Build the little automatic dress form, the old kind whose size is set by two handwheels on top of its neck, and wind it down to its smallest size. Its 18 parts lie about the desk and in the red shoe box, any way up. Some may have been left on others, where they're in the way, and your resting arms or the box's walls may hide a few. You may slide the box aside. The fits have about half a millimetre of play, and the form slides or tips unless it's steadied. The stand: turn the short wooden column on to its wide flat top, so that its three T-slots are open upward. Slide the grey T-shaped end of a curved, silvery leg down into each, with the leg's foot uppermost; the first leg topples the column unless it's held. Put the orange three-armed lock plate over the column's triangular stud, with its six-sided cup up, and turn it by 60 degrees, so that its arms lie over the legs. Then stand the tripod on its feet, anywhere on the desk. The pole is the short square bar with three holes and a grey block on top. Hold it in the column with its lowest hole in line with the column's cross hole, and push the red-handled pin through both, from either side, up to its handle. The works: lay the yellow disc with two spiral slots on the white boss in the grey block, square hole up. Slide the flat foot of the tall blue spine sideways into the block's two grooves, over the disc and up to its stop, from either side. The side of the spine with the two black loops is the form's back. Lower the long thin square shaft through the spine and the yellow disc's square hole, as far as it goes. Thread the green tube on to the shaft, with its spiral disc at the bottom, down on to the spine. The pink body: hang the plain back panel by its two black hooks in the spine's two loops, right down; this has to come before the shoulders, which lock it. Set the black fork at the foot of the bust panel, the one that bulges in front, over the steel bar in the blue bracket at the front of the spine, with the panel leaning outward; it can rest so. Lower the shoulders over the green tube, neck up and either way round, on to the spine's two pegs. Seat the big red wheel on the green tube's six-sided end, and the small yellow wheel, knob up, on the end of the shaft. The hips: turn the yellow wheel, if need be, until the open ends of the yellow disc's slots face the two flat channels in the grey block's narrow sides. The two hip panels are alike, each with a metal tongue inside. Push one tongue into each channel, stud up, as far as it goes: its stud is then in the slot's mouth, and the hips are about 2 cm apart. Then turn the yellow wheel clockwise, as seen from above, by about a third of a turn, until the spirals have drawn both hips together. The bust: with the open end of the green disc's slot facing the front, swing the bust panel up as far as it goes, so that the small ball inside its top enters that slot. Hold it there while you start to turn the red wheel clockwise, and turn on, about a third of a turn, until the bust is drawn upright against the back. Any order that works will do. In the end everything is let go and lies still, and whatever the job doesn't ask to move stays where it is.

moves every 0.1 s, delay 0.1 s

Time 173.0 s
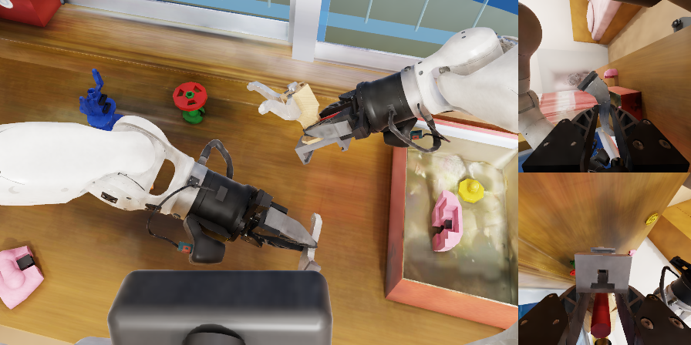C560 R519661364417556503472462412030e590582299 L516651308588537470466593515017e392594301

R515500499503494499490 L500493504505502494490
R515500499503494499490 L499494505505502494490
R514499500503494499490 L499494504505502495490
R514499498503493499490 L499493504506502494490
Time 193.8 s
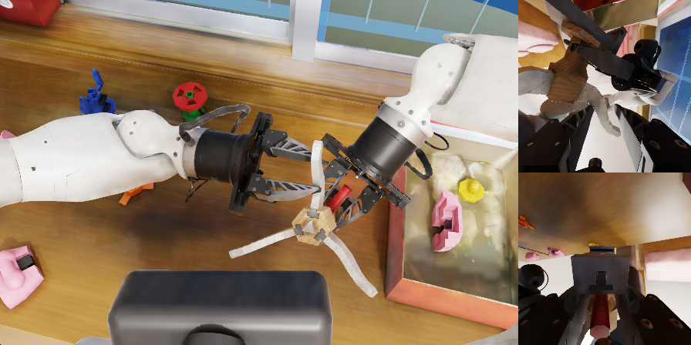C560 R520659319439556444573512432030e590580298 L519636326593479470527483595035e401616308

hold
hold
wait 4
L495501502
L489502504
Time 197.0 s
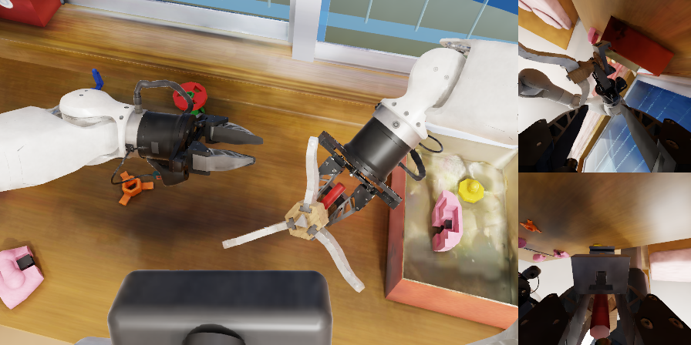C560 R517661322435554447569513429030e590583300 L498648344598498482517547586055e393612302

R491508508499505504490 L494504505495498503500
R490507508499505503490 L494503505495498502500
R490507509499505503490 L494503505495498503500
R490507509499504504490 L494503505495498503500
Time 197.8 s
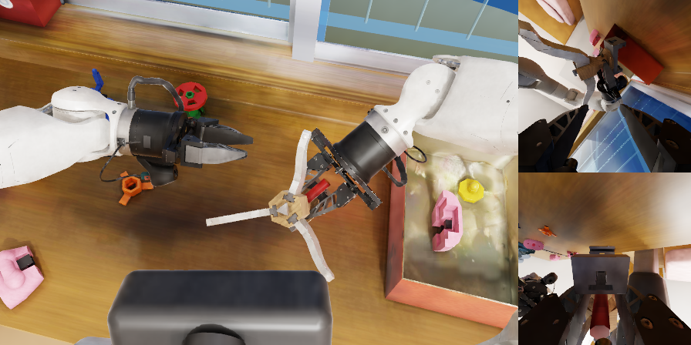C560 R512667329425548455559518421030e590591302 L494650347599503485510561579055e392611301

R490507509499505503490 L494503504495498502500
R490507508499505503490 L494503505495498503500
R490507508499505504490 L494504505495498503500
R493504505499503503490 L496502504497498502500
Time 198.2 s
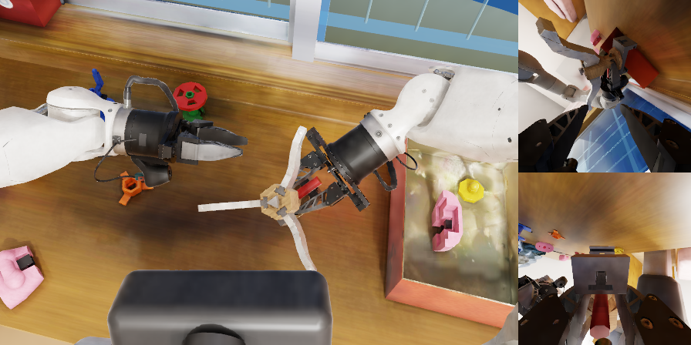C560 R508671332420544460552519417030e589596303 L493651348599505487507567574055e391610300

R493504506499503503490e502514500 L496503504496498502500
R490505508500504503490e501516500 L495503504495498502500
R490507509499505503490 L494504505495498502500
R490507509499504504490 L493504505495498503500
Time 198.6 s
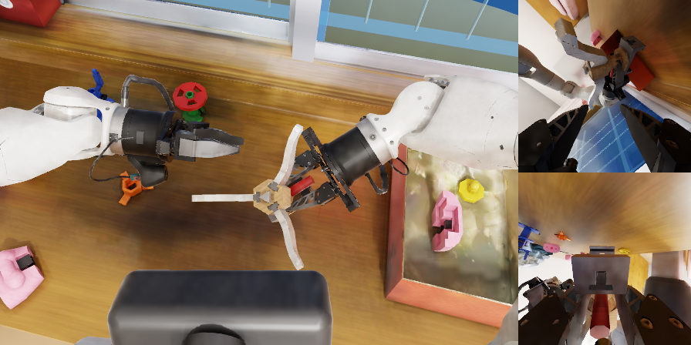C560 R505673335416541465546520414030e589600304 L491653349599507488503572569055e391610300

R490507509500504504490 L493504505495498503500
R490507508499505504490 L494503505495497502500
R493504505499503503490 L496502504496498502500
R492504505500503502490e501513499 L496502502496499502500
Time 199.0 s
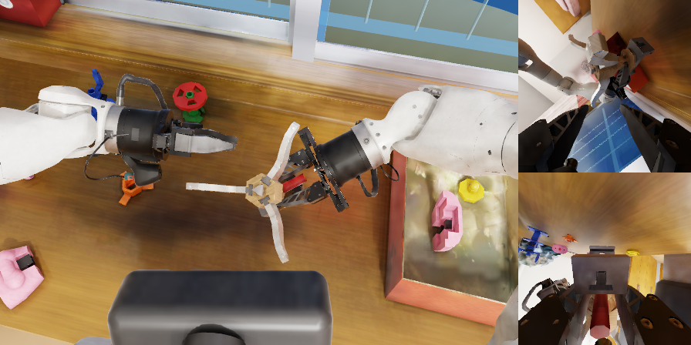C560 R502676339412537470540521411030e588605305 L489654351599509490499577564055e390609299

R490504508500504503490e500515499 L495503503496498502500
R490505509499505504490 L494505505495497502500
R490507509499505504490 L494504504495497502500
R489506509499505504490 L494504504495498503500
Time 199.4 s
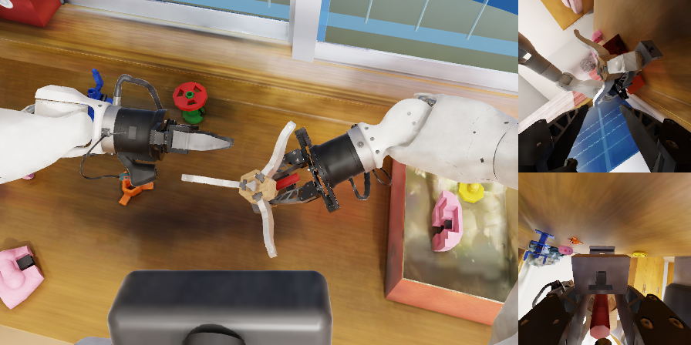C560 R499679342409534475533522408030e587609305 L487655352599511492495581558055e390609299

R489506509499504504490 L494503504494498503500
R492503506500503503490 L495502504497498502500
R496500502e502510496 L492505504494497502500
R498498499e504509495 L489507506489495504500
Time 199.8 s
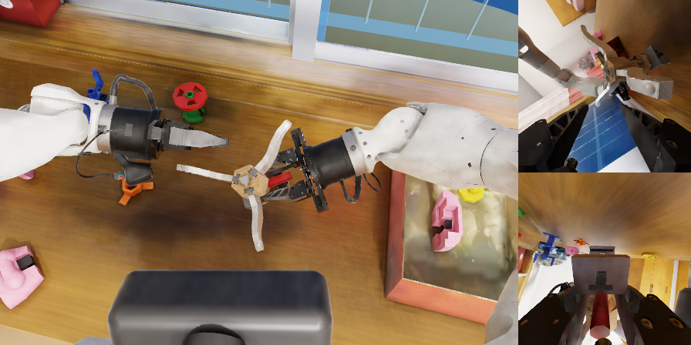C560 R497682345407531480528522407030e585613306 L486657353599514493492585551055e389608298

R498498500 L489508507489495504500
R498498499 L490506506490495504500e498493499
R498498499 L489508506489495505500e498493498
R498498499 L489507505489495504500
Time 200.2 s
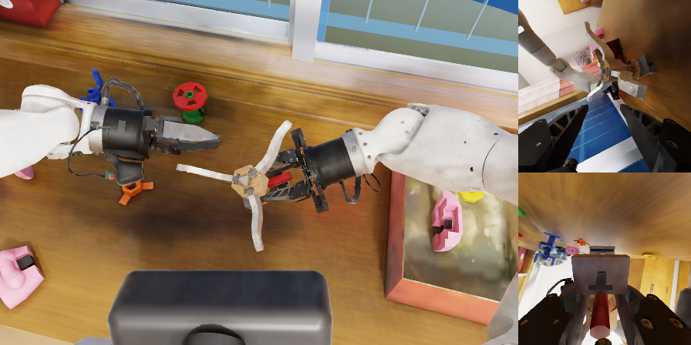C560 R497682345407530480527523406030e587615305 L482660356598519498483592535055e388607297

R498498500 L489508506489494503500
R499498500 L488508506489494504500
R499498500e502507497 L489507505490495504500
R498498500e503508496 L489507504489494503500
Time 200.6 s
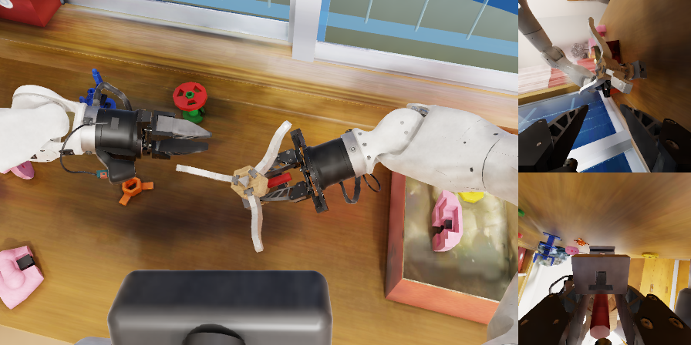C560 R496682345407530480527522406030e587615305 L477663358597524501476595518055e387606296

R498497500 L488509504488493503500
R498498500 L489508503490495503500
L490507503490495503500e500491500
L488508505489493503500e500489500
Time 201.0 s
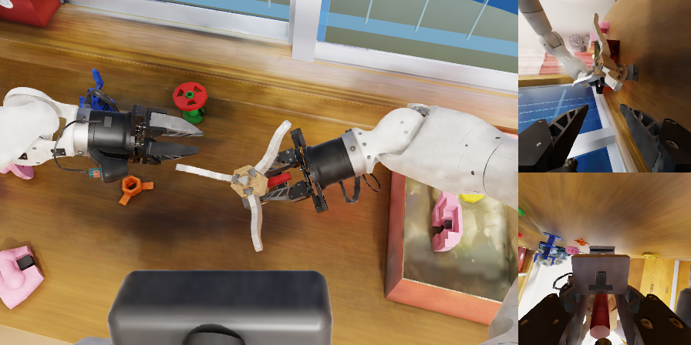C560 R496682345407530480527523406030e587616304 L473666359596529505471596500055e386605295

R499498499 L490508503490494503500
R499498499 L491508501490494503500
R499498499 L489508502488493503500
R499498500 L490507502490494502500
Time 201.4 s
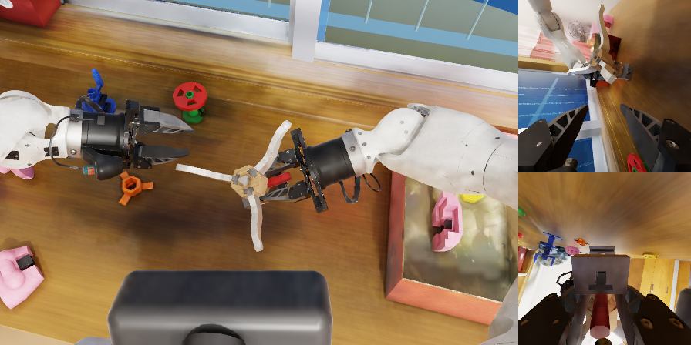C560 R496682345407530480527523406030e588617304 L469669361594534510468593481055e386601294

Re501506497 L490507501490494502500
Re502507497 L488509501488492503500
L489508501490493502500
L490507501491494502500e502490501
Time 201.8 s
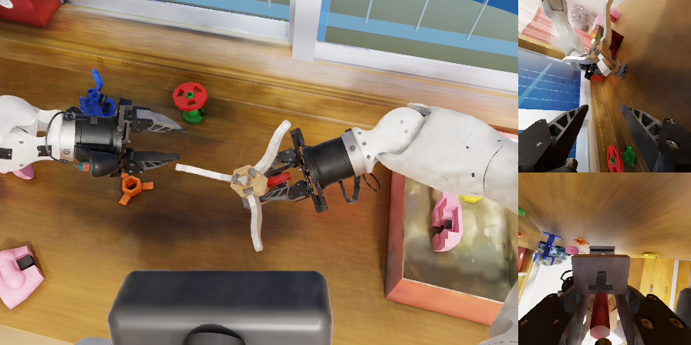C560 R496681345407530480527523407030e588618303 L465672362591539514468587463055e386599294

L489508501489492502500e502489502
L491508500490493502500
L491509499490494502500
L490509500490492502500
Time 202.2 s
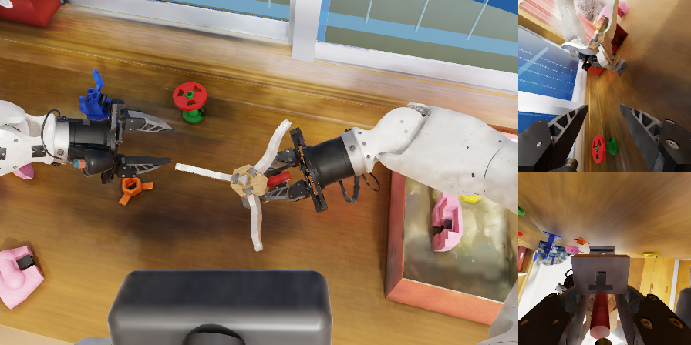C560 R496681345407530480527523407030e588618303 L460676363589543518472580447055e386596294

L491507500491493501500
L491508499490493501500
L489509500489491502500
L491508499491492501500
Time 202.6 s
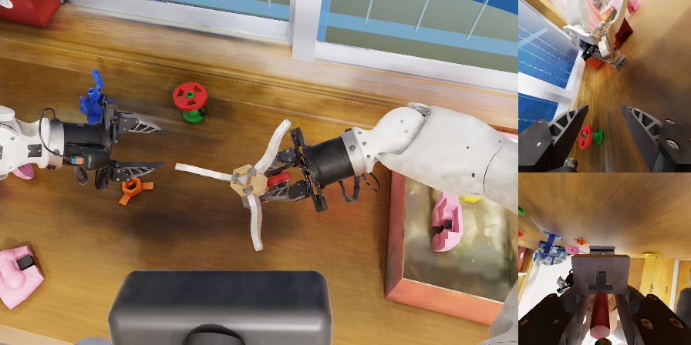C560 R496681345407530480527523407030e588618303 L456679364585548521478570432055e386594294

L491508498491493501500e495502494
Re501506497 L489509498490491501500e494502492
Re501506497 L491507499491492500500
L491508497491492500500
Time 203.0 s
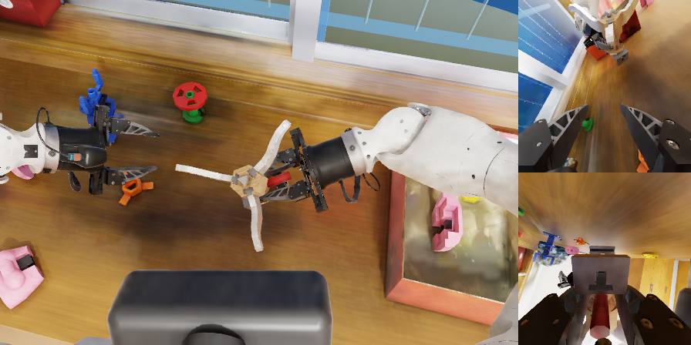C560 R496681345407530480528523407030e588619302 L452682364582552525486560421055e385593292

L489509498490491501500
L491508497491492500500
L491507498492491500500
L489509497491490500500
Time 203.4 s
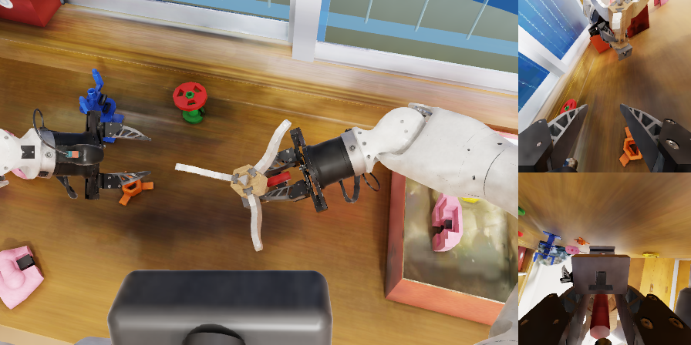C560 R496681345407530480527523407030e589619302 L448686364578556528497549413055e384593291

L491508497491491500500
L491508497491491500500
L490508496491490499500
L490508496492491499500
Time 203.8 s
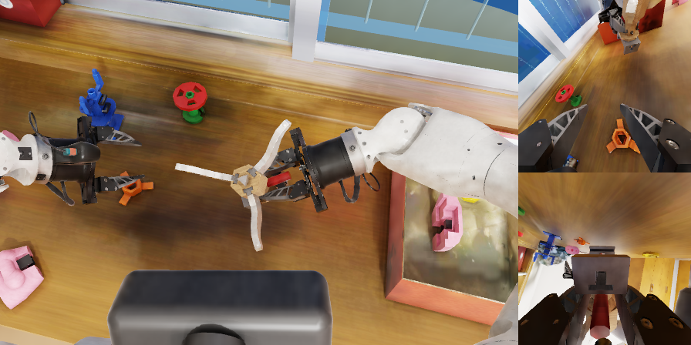C560 R496681345407530480527523407030e589619302 L443689363574560532510537408055e383592289

L491508496492491499500
L490509496492490499500
L491509495492490499500
L492508495492491499500
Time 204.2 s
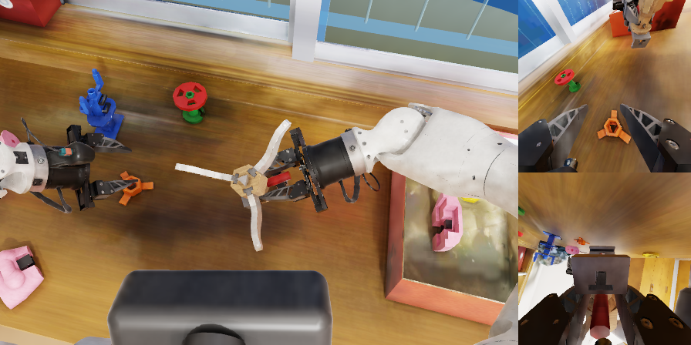C560 R496681345407530480527523407030e589619302 L439693362569563535524526407055e382593287

L493506495493492499500
L492506495494492499500e495504491
L494505496495493499500
L496505496496494499500
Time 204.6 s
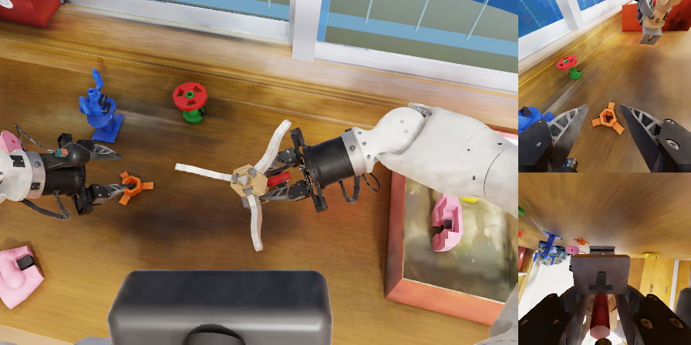C560 R496681345407530480527523407030e589620302 L435696361565566538536517408055e381594285

L496505496496494499500
Re501505498 L495505496496494499500
Re501505498 L496504497496495499500
L497503497497496499500
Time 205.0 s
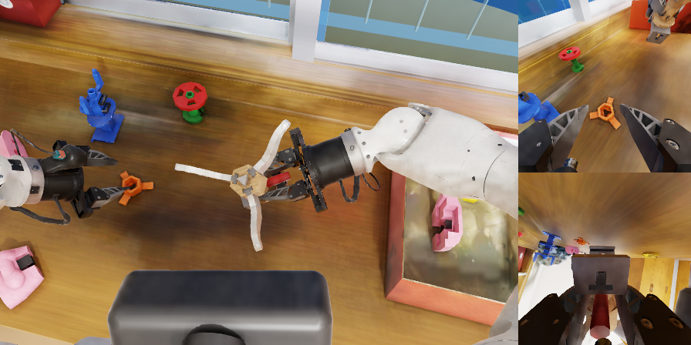C560 R496681345407530480527523407030e589620302 L433698360562567539544511411055e380594283

L497503497497496499500
L497502497498497499500
L498502498498497499500
L498503498498497500500
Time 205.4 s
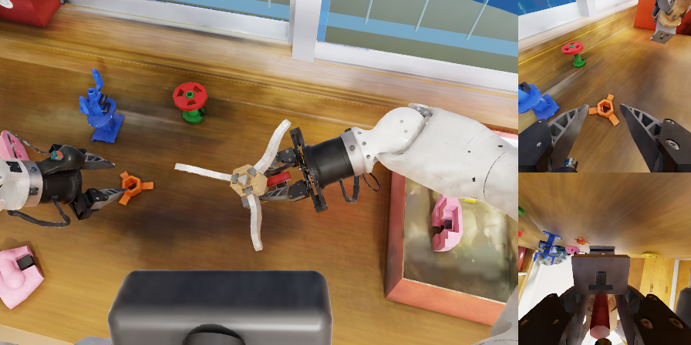C560 R496681345407530480527523407030e589621301 L431699359561568540549507413055e379595282

L498503497498497500500
L498502497498497499500
L498502498498497499500
L497502498498497499500
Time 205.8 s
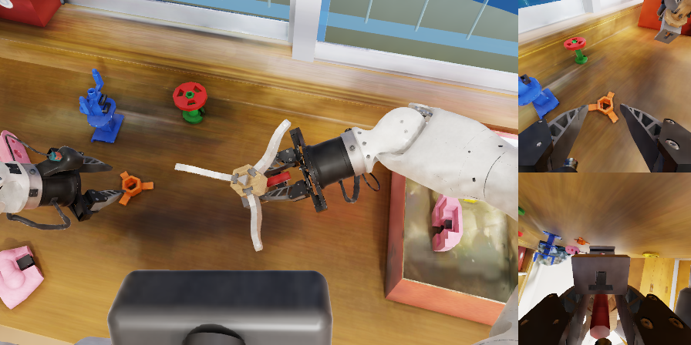C560 R496681345407530480527523407030e589621301 L430700359560569541553505415055e379595281

L497503497498497499500
L497503497498497500500
L498503497497497500500
L498502497498496499500
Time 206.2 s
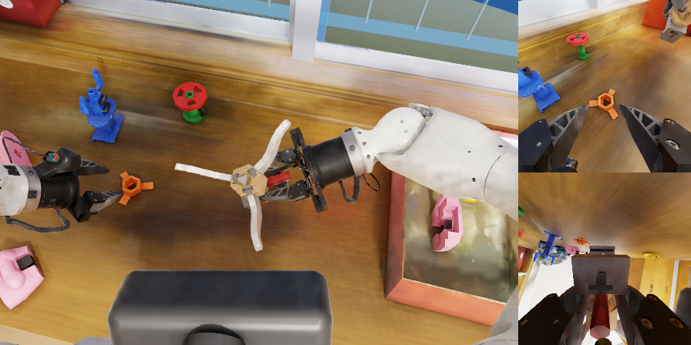C560 R496681345407530480527523407030e589621301 L429701358558570542556502417055e378595281

L499502498498497499500
L500502498
hold
hold
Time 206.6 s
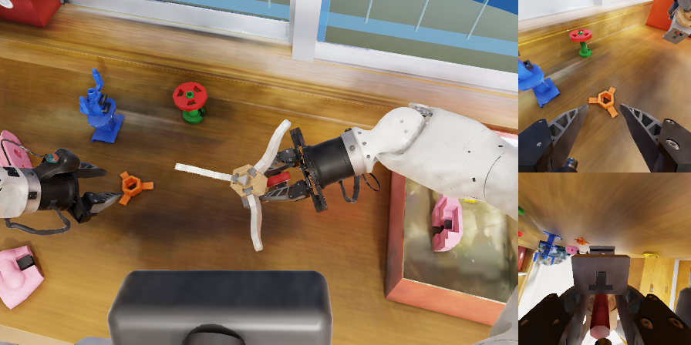C560 R496681345407530480527523407030e589621301 L428701358557571542559500419055e378595281

hold
L503503501
L506507503
L509512507501501499500
L510513507
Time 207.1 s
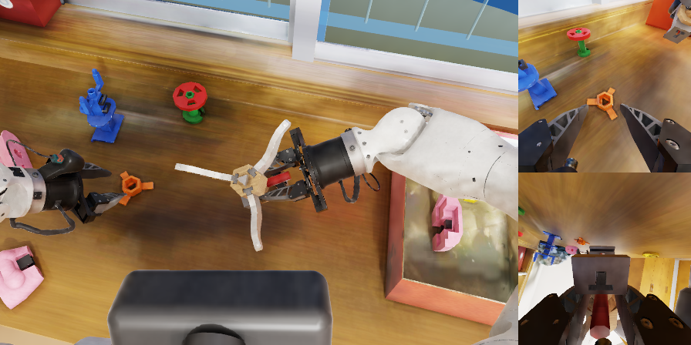C560 R496681345407530480527523407030e589621301 L431703358558570542559500419055e379596283

L507511505
L506509505
L505508505
L505507504
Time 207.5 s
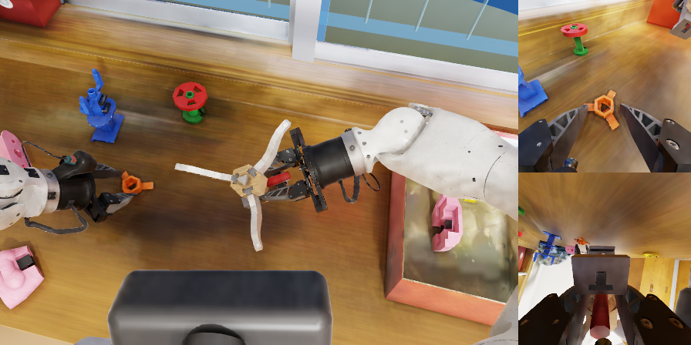C560 R496681345407530480527523407030e589621301 L434708360558570541558500419055e382598289

L504505504
L503504503
L503504503
L503504504
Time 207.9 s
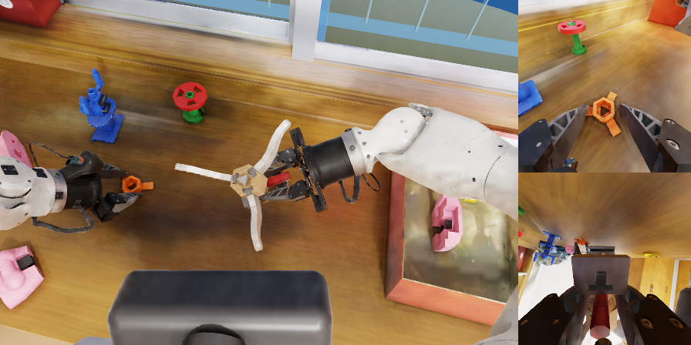C560 R496681345407530480527523407030e589621301 L436710362558570541558500419055e384599292

L504504504
L502502502
L500501501
L499500501500500500460
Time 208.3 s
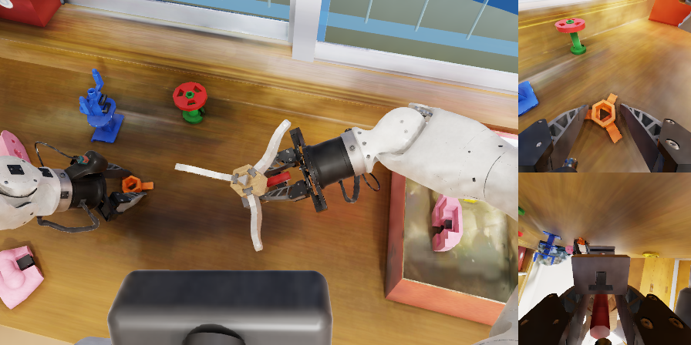C560 R496681345407530480527523407030e589621301 L437711363558570541558500419055e385600293

L500500500500500500460
L500500500500500499460
L500500500500500499467
L500500500500500500467
